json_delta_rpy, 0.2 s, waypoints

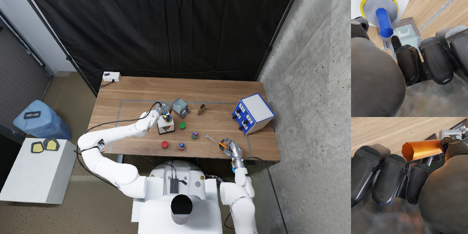R 363 -276 111, 47 60 -65, -82 56 -7, 16, tips -53 -152 225, -52 -176 224, -27 -140 130, -8 -146 122, 9 -152 116. L 527 97 175, -2 0 -100, 100 -8 -2, 41, tips -63 146 219, -63 198 219, -28 152 127, -8 157 118, 9 162 111. Camera -86 39 1314, 47 1 -88, 3 -100 1

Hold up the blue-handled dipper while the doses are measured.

{"right": {"position": {"x": 41.6, "y": -48.7, "z": 80.0}, "rotation": {"roll": -0.7, "pitch": -0.5, "yaw": 0.1}, "grip": 0.00, "thumb": {"thumb_x": -0.4, "thumb_y": 0.7, "thumb_z": 0.4}, "index": {"index_x": 0.1, "index_y": 0.4, "index_z": -0.1}}, "left": {"position": {"x": 1.9, "y": 2.1, "z": 72.0}, "rotation": {"roll": -0.2, "pitch": -0.8, "yaw": -0.1}, "grip": 0.46, "thumb": {"thumb_x": 0.1, "thumb_y": 0.2, "thumb_z": 0.0}, "index": {"index_x": 0.1, "index_y": -0.2, "index_z": 0.0}}}
